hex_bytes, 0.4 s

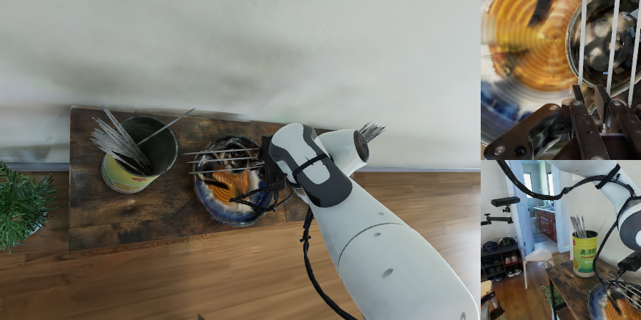R 442 696 213, -14 99 8, -20 -11 97, 19. Camera 769, 47 84 27, 87 -49 0

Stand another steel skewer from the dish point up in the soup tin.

800800800800800800C93
